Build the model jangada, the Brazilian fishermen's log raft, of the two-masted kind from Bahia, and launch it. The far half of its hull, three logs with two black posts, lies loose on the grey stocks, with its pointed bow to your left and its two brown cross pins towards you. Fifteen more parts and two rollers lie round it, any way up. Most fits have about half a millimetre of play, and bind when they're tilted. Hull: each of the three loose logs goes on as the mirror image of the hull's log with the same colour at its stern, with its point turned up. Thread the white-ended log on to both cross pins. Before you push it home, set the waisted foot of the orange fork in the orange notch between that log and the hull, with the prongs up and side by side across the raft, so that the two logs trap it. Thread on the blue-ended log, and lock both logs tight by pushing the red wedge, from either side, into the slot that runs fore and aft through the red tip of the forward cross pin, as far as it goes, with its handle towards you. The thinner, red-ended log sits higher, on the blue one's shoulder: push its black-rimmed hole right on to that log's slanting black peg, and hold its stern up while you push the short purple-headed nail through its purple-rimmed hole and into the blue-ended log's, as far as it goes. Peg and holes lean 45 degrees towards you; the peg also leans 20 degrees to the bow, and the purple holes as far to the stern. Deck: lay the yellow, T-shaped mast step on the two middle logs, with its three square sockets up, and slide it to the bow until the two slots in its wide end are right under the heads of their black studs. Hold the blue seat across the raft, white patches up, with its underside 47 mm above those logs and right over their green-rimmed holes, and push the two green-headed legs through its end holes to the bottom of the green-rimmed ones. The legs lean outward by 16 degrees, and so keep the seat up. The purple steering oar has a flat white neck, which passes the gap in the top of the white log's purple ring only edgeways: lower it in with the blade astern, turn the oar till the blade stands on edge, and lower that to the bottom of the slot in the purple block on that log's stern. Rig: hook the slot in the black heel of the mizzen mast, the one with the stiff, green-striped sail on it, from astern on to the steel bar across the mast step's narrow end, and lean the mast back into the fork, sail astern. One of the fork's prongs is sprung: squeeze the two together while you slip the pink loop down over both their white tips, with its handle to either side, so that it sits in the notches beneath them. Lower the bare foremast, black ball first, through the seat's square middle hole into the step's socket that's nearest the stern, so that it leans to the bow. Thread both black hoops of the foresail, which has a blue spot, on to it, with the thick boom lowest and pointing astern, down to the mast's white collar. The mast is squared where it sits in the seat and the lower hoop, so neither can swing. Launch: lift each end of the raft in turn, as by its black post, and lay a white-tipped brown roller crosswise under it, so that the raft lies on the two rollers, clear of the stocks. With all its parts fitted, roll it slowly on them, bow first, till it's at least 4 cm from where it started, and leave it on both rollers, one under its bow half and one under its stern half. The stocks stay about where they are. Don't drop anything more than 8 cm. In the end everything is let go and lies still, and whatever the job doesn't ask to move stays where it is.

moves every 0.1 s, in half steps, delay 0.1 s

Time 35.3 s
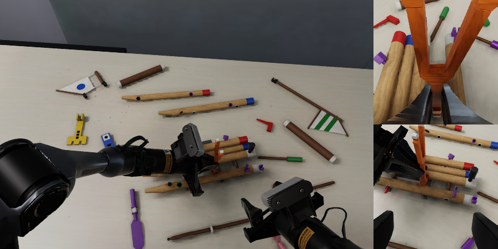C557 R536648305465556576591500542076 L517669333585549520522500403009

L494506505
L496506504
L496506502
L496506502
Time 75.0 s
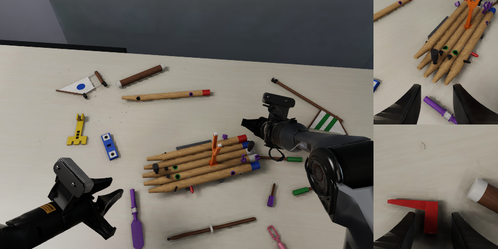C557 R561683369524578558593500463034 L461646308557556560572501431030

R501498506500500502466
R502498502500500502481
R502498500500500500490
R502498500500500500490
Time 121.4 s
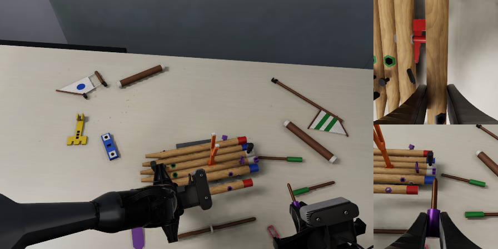C557 R553645298483555582598500520012 L490671310505593535520533408019

L519490510503506494490
L519492510503506494490
L517492510503506494490
L515494509503504494490
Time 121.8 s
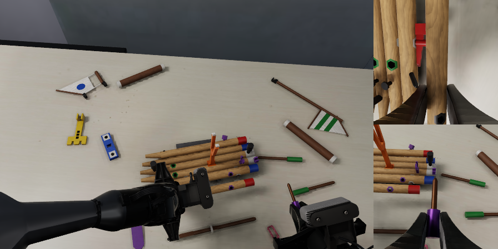C557 R553645298483555582598500520012 L492670311507593536519534408019

L509496505
L504498504
hold
hold
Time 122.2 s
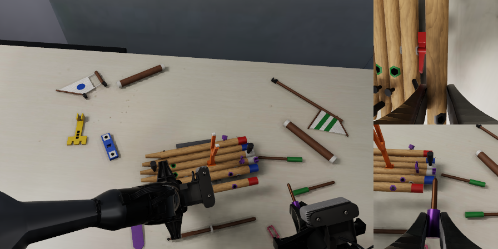C557 R553645298483555582598500520012 L493670311509593536518534408019

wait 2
L501498506
L503498510
L503498514500500498490
L503500514
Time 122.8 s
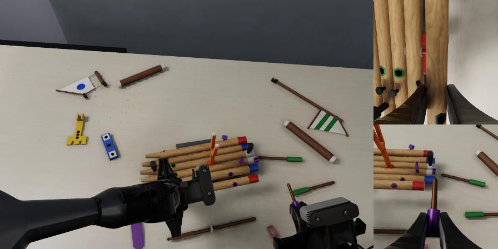C557 R553645298483555582598500520012 L493669313510592537519535408019

L503502508
hold
hold
hold
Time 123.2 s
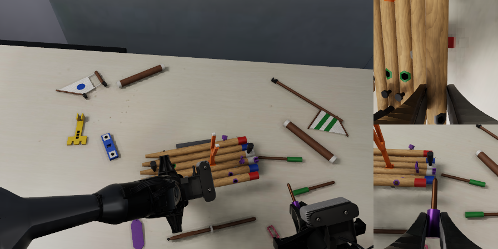C557 R553645298483555582598500520012 L493669314510592537518535408019

hold
L500502500
L500504504
L500504504
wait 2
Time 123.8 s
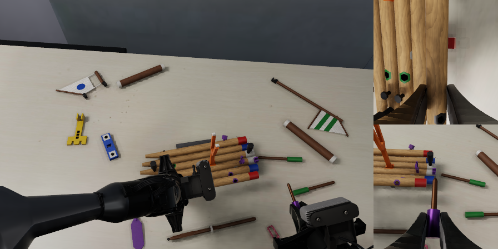C557 R553645298483555582598500520012 L493670315510592537518535408019

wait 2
L500500502
L500500504
L503504506
L503506508
L503508508
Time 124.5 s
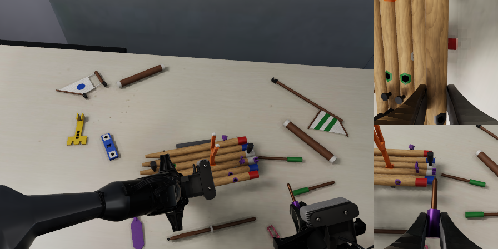C557 R553645298483555582598500520012 L493670315510592537518534408019

L503506508
L503504506
hold
hold
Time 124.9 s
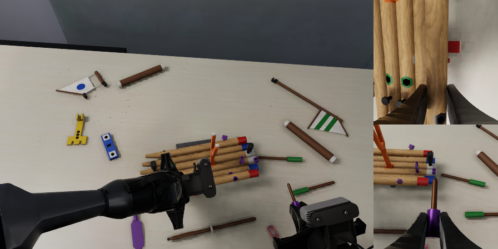C557 R553645298483555582598500520012 L494671317510593537519534408019

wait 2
L500504502
L503506506
L503510510
L503510510
L503510510
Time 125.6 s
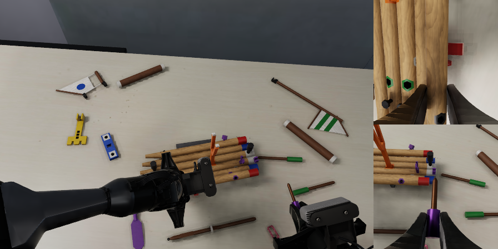C557 R553645298483555582598500520012 L494672318510593537519534408019

L503510510
L503508506
L500504504
hold
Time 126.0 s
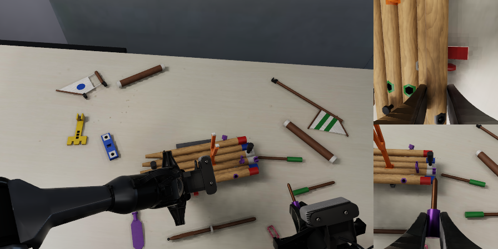C557 R553645298483555582598500520012 L495673319510593536519534408019

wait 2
R489514513470500501490
R477526528440498502490
R468538537418494504490
R466544540414492509490
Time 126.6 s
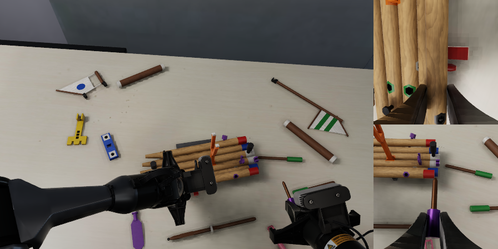C557 R551647301482569570598505520012 L495674319510593536519534408019

R464548538413488517490
R462548538414488525490
R460544538419484534490
R459544536422482540490
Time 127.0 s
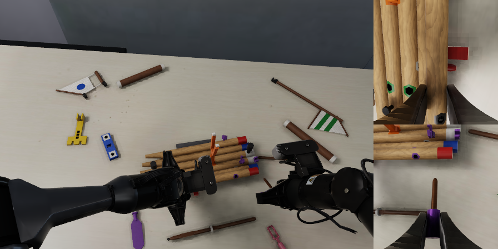C557 R545655308472592529596523519012 L495674319510593536519534408019

R455540535442484538490
R453542533455486535490
R467530515474492521490
R482514504487496511490
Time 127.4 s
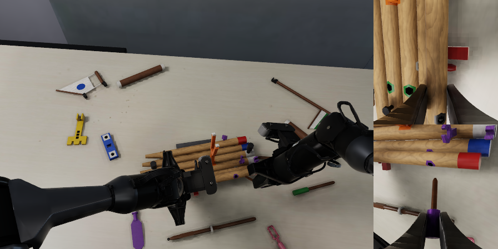C557 R537662316453588497587547514012 L495674319510593536519534408019

R493504495494498505490
R495502492494498505490
R497502492494498505490
R497502492494498505490
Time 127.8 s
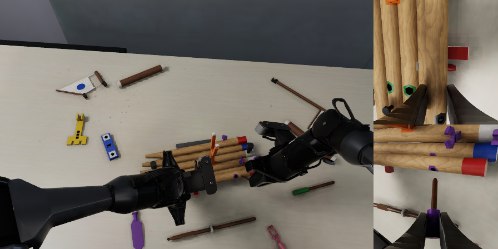C557 R537662316452588496587548514012 L495674319510593536519534408019

R497502494
hold
hold
hold
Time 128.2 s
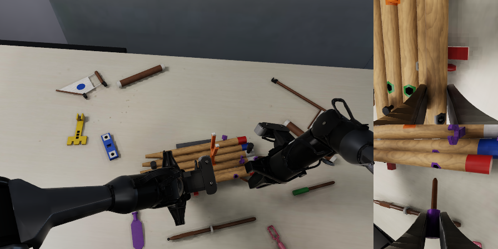C557 R536663315451587494586549514012 L495674319510593536519534408019

hold
R498504504
R495508509
R493510511
R491510511
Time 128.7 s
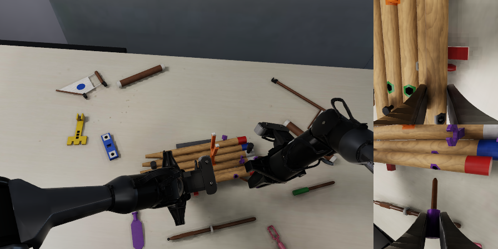C557 R536663316450587493586550513012 L495674319510593536519534408019

R493508509
R495506507
R497504506
R497502506
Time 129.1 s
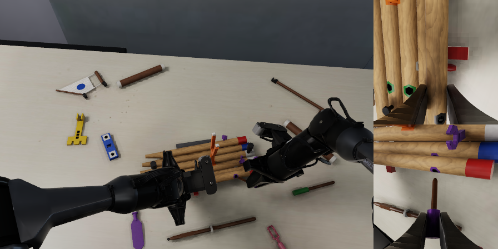C557 R536664316450586492585550513012 L495674319510593536519534408019

R497502506
R499502506
R498502504
hold
hold
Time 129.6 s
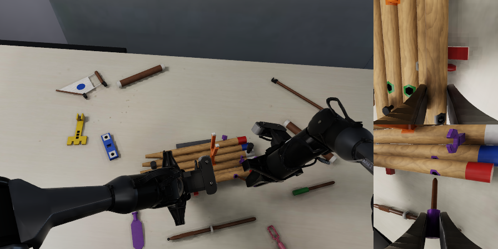C557 R535664317451587493586550513012 L495674319510593536519534408019

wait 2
R498504500500498498490
R496506500
R496506502
R498504504
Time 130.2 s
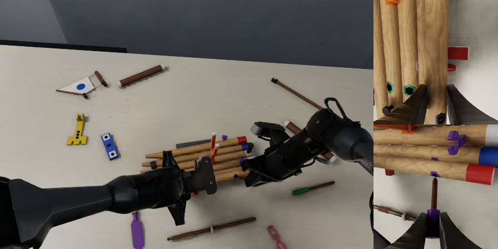C557 R535665317451587493586549514012 L495674319510593536519534408019

R499504506
R497506506
R497508506
R495508507
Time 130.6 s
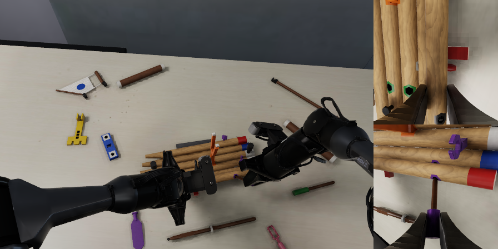C557 R534666318451587493586549515012 L495674319510593536519534408019

R497504506
hold
hold
hold
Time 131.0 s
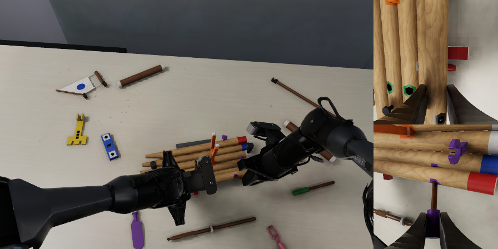C557 R534667319452587493586549515012 L495674319510593536519534408019

hold
R498502504
R495506507
R493510509
R493510509
R493510509
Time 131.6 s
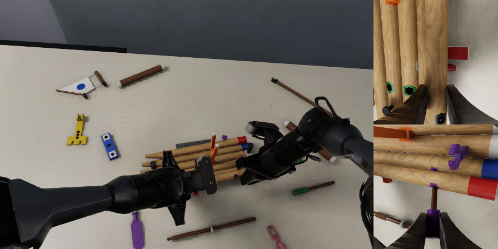C557 R533668320452587493586549515012 L495674319510593536519534408019

R493510509
R493510511
R493510511
R493510509
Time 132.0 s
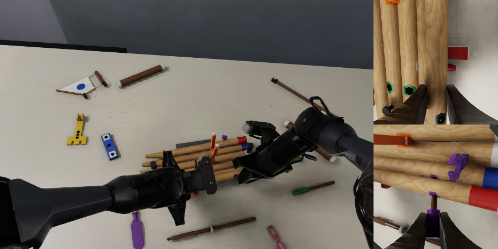C557 R532670321452587493586549515012 L495674319510593536519534408019

R493510509
R493510509
R493510509
R495506507
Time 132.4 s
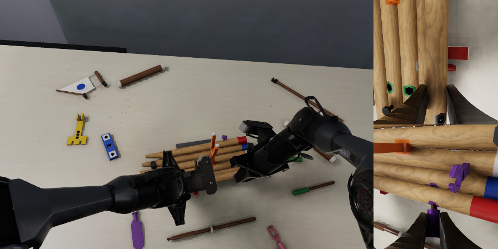C557 R530671323452587493586549515012 L495674319510593536519534408019

R498504502
hold
hold
R498502502502500500516
R498502502502500500516
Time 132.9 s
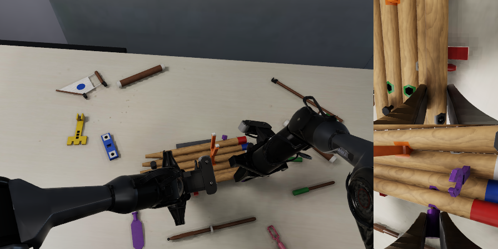C557 R530672323452587493586549514014 L495674319510593536519534408019

R500502502502500500512
R504504502
R504504504
R506504501
R504504502
R504504502
R504504502 L500500500500500500515
R504504502 L500500500500500500515
